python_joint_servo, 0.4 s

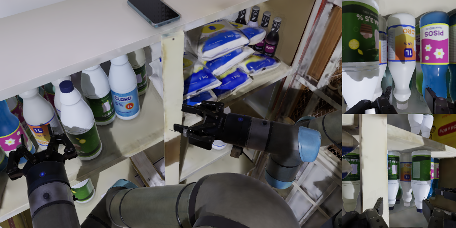R joints 107 -83 140 -233 -69 -1, 434 150 139, 78 62 -7, -62 79 1, 65. L joints 116 -76 123 -224 -123 3, 543 472 171, 99 -11 -6, 11 99 0, 55. Camera 20 443 712, 57 -36 -74, -54 -84 0
right.servo_j([1.859, -1.448, 2.438, -4.062, -1.208, -0.012])
right.gripper.move(0.065)
left.servo_j([2.028, -1.320, 2.148, -3.914, -2.146, 0.044])
left.gripper.move(0.055)

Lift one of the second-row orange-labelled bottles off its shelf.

right.servo_j([1.847, -1.506, 2.400, -3.965, -1.117, -0.022])
right.gripper.move(0.066)
left.servo_j([2.012, -1.355, 2.105, -3.836, -2.136, 0.044])
left.gripper.move(0.056)
